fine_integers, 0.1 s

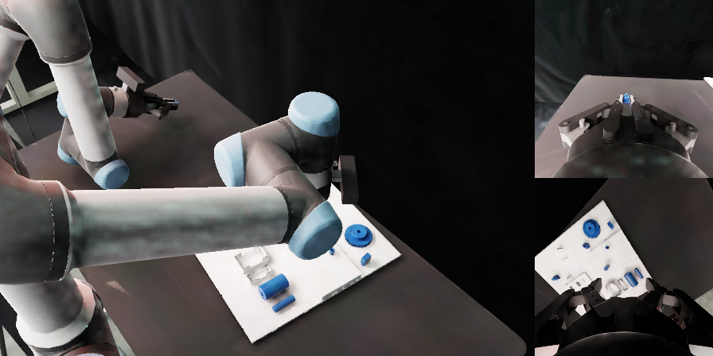R 459 -219 180, 0 -1 -100, -68 -73 1, 85. L 545 388 67, 87 -1 -50, -1 -100 1, 12. Camera 15 -612 967, 45 51 -74, 75 -66 0
45882,-21854,18041,29119,-11487,-8,8494,54496,38786,6679,27125,-62,15688,1170

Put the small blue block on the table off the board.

49282,-18212,11236,29128,-11495,-41,8493,54507,38781,6695,27113,-66,15706,8
